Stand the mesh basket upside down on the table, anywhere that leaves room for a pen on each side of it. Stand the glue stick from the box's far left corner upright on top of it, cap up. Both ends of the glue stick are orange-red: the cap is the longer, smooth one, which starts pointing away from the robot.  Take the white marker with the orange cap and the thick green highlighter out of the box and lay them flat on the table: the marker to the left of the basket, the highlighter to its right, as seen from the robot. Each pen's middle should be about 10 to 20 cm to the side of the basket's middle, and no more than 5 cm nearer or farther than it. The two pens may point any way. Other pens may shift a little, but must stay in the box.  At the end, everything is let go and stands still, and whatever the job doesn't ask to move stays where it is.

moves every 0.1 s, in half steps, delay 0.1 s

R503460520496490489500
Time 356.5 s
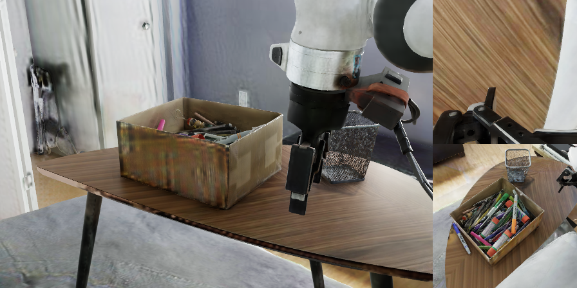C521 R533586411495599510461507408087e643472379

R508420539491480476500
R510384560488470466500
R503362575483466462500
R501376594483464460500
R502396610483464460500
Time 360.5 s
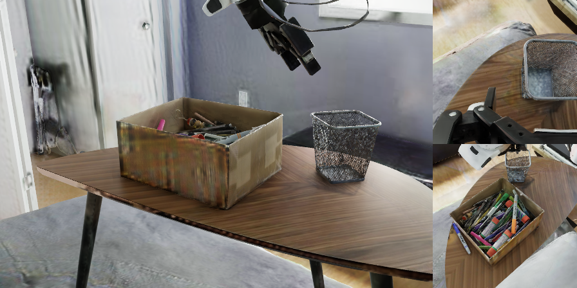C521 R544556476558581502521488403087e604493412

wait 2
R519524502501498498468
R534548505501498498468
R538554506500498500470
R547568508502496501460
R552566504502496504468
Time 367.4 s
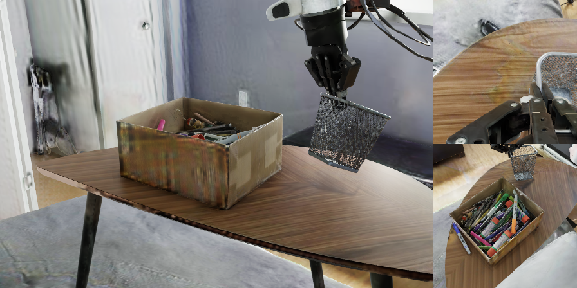C521 R559571473523597496542486410005e631476398

R521518466481486551495
R520518467481486551495
R517520468481486548495
R514522468481486548495
R511524468481486548495
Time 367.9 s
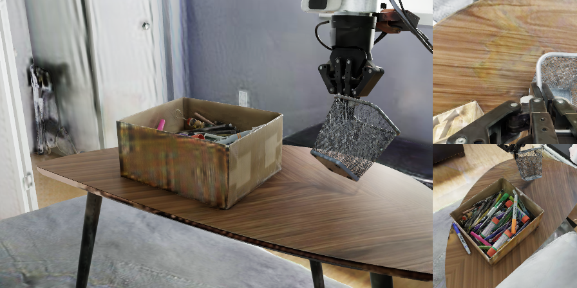C521 R560574467496598482556487418005e639473392

R510524470478488549495
R507526470477488547495
R506528472478488546495
R503532472476488545495
R500536470473486542495
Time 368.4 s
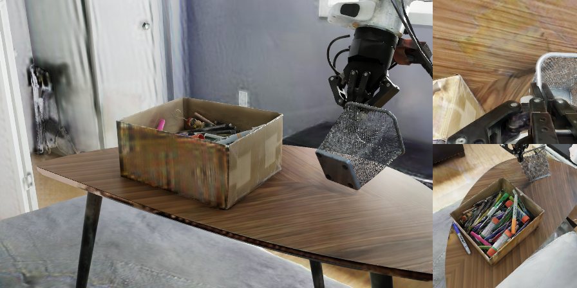C521 R561578462471589465567492426005e642473393

R500542470471488538495
R500542477475490533495
R499540482478492526495
R501530486483494520495
R500522490488496513495
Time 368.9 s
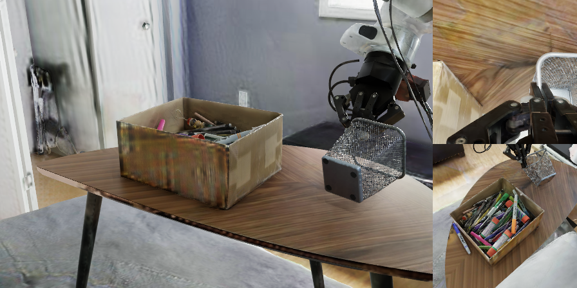C521 R560585457458576450574497433005e639474399

R501516496492500511495
R500514500493500510495
R500514500494502508495
R503516500492502507495
R503512500494502505495
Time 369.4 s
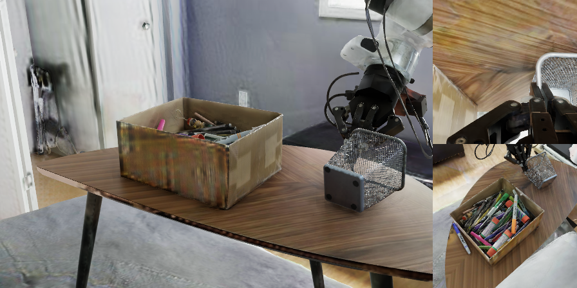C521 R560589456456572446576498435005e636475402

R504508501494502505495
R503502502495504504495
R505500504495504504495
R505500504495504504495
R505500504495504504495
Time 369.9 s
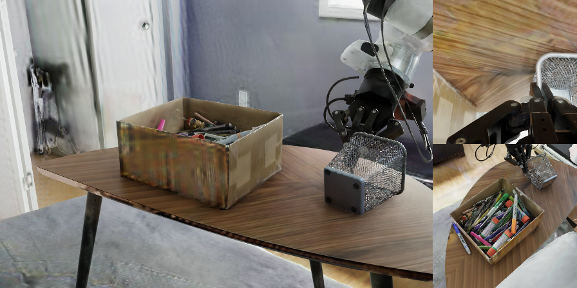C521 R560590455455571445576498435005e635476403

R503500502
hold
hold
hold
R498498499500500500530
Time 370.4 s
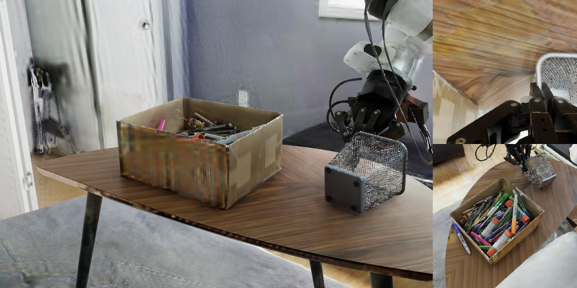C521 R561590456453569445575498434005e635476404

R498498499501500498530
R500498500501500498529
R500500500501500498520
R500500500501500498511
hold
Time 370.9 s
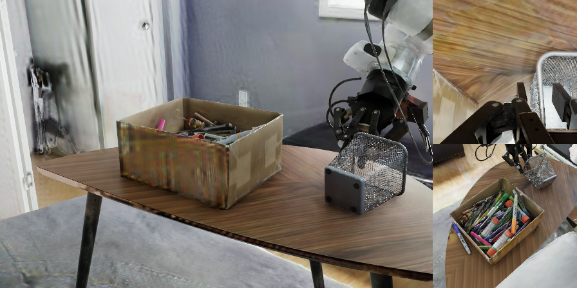C521 R560590456453569445575498434034e635476404

hold
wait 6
R520466517506500495500
R539432537510500490500
R541412529520502480500
R539400512529502472500
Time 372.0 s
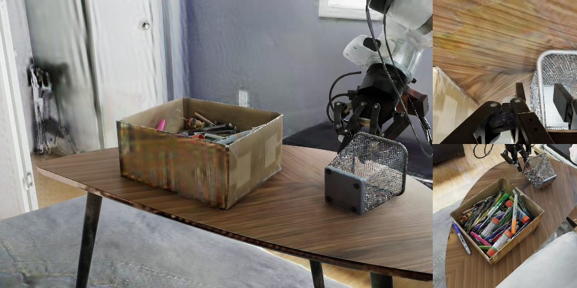C521 R562587459456572447575498434035e637475401

R529408485535504467500
R517420468538504463500
R505442456542504461505
R501460453543504463505
R496478452543506463510
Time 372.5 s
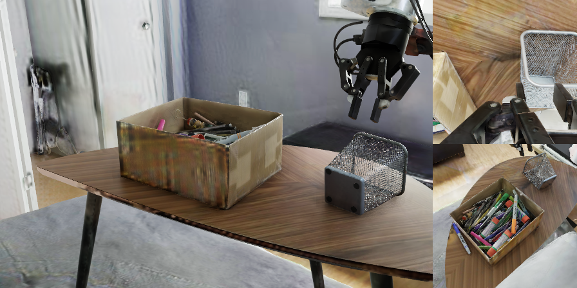C521 R565570457474589464574495433037e647472387

R495488454543506463507
R492496454543506463513
R487500455543504463508
R481506455545504464515
R478508456544504465508
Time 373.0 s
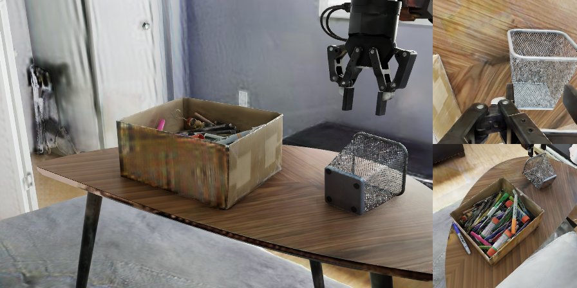C521 R561565447498599489572494431054e651472377

R475512456542504464516
R474512458542504464509
R473512459541504463515
R469514461540506460508
R464522465539506459513
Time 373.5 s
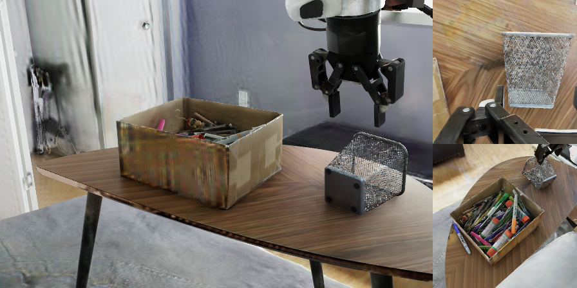C521 R556566437520596518570499429076e647473373

R460530467537506458506
R457548470536506459507
R457562475534506458500
R462582487532506461500
R471594495529508465500
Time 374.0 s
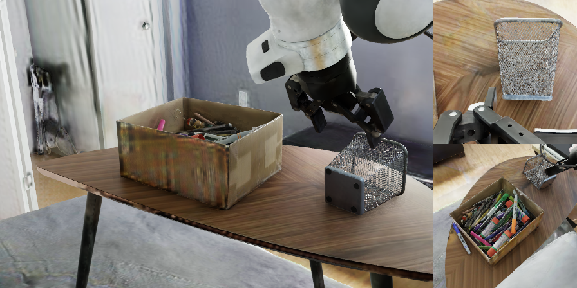C521 R552570430540583539569501428087e636473379

R478590503523508470500
R494578515514506478500
R503562522507504488500
R512544527503504492500
R516528525504502495500
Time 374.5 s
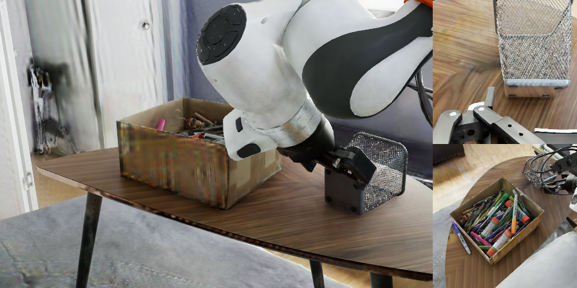C521 R550586430553569549568500426087e618479392

R517524523
R519524522
R518526519
R518530519
R515532519
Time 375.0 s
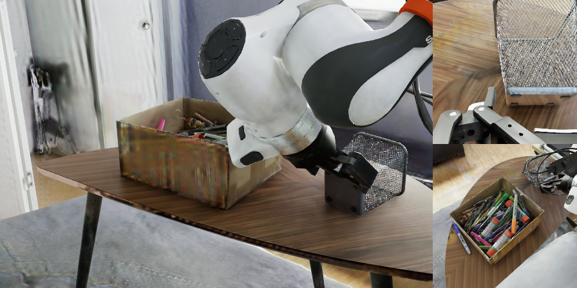C521 R552588433555567549567500426087e617479393

R515532519
R512528517
R510524513
R507520510
R506518509
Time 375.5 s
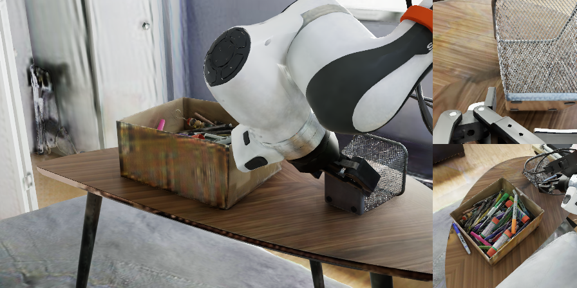C521 R554590434556567549567500425087e617479394

R504518511
R504518511
R506516509
R504512505
R502506501
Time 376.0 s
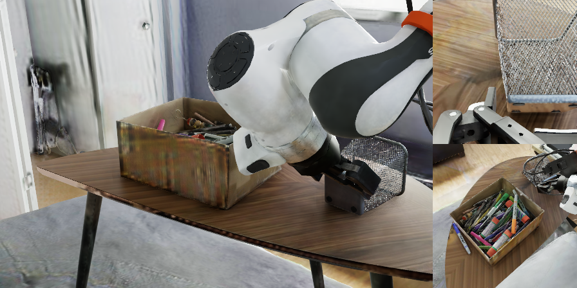C521 R555592435555567550567500426087e617480394

hold
hold
hold
hold
R498498499501500498460
R498498499501500498460
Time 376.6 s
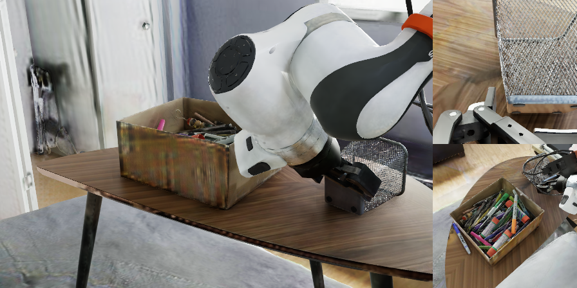C521 R555593435555567550567500426086e617480394

R498498499501500498460
R498498499501502498460
R498498499500502500460
R498498499500502500460
R498498499498500499460
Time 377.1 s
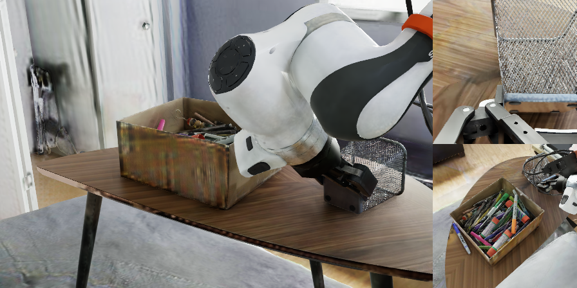C521 R555593435555567550567500426072e617479394

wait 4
R498472499491498508490
R500446500482496517490
R500430497471496528490
R503418500465498539490
R510422503463498545490
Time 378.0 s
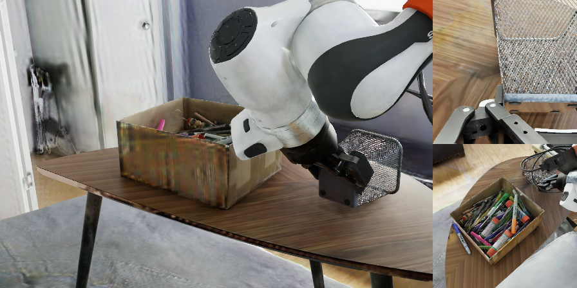C521 R552589435550575544567498426072e621478392

R518434503463498545490
R523448503465496546490
R523460500465496546490
R522466501465498546490
R519470502465498546490
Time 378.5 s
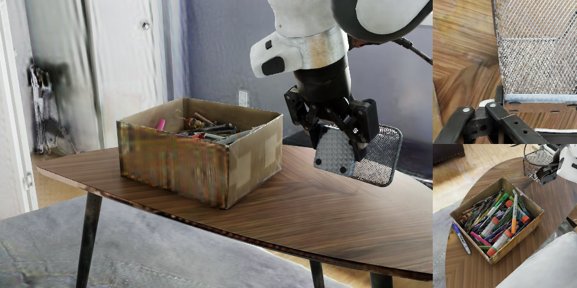C521 R551577435529593522567497426072e637473381

R516472502465498549490
R514474501465498549490
R513478500467498550490
R511478498467500550490
R511482498467500550490
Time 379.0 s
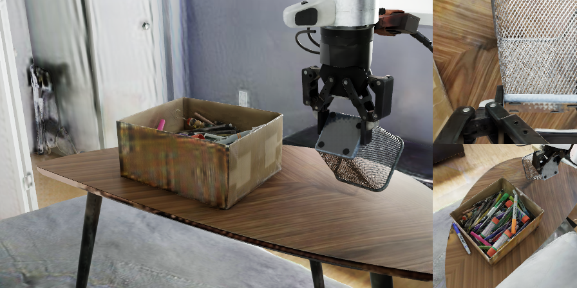C521 R552573436504600498567495426072e647472376

R510484500467500550490
R509488502467500550490
R509490502469500551490
R506494502469502551490
R506496502469502551490
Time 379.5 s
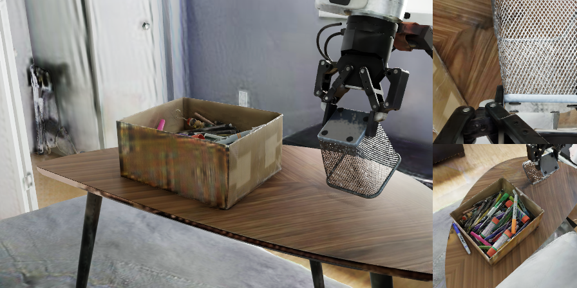C521 R553571437479594474568495427072e653472378

R508500503467502550490
R508504503467502550490
R508512503467502547490
R506518502467502543490
R502518501473502535490
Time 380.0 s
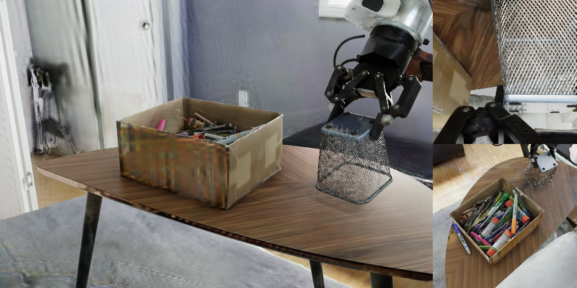C521 R554571439454577455567497426072e654472382

R498518499483500525490
R496516499491500518490
R495512496494500515490
R495510496495502514490
R498510496495502514490
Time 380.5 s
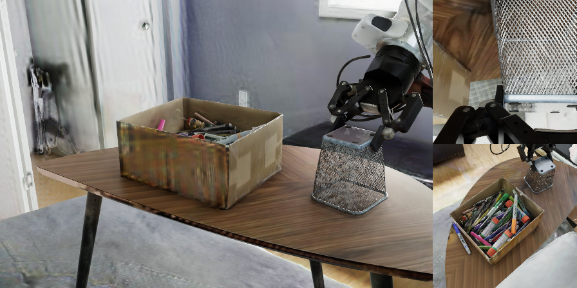C521 R555576439447567448568497427072e651472388

R500508497497502510490
R502508497498502509490
R502506497500502507490
R501506496500502507490
R501506496500502507490
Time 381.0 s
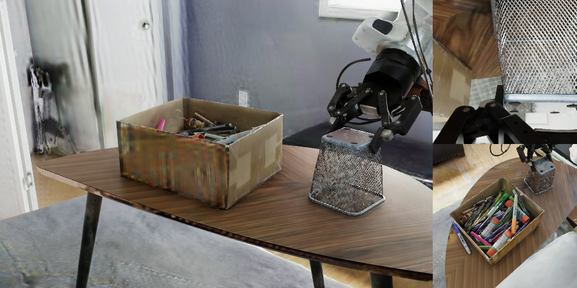C521 R554576439445565448568498427072e650472389

R502506497500502507490
R502506497500502507490
R504504498
R504504498
R504504498
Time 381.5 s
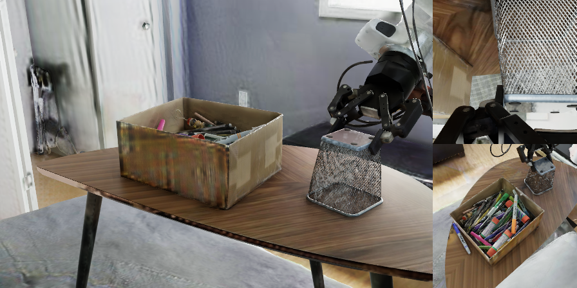C521 R554577439443563447567500426072e650472389

R504504498
R504504498
R503504500
R503504500
R503504500
R503504500
R503504500
R503504500
hold
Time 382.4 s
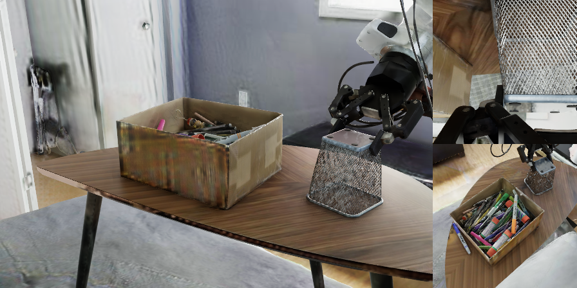C521 R554577439442563448567500426072e650472389

hold
hold
R500504500500500497516
R500504500500500497516
R500504500500500497516
R499500502500500497511
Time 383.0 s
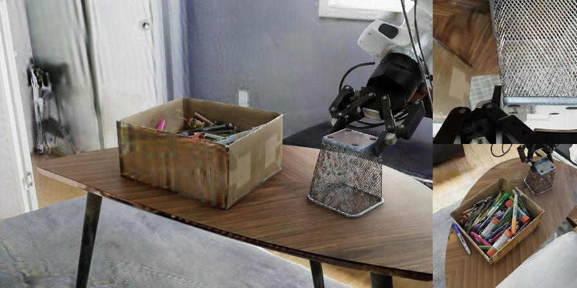C521 R555578439442563448567500426081e651472389

R494490505
R491484508
R493484510
R493486510
R495490506
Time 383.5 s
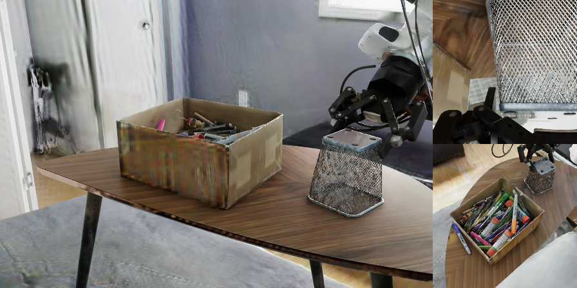C521 R555578439442563448567500426088e651472389

R499494502
hold
R501500496
R502462504501500496500
R500424513503502492500
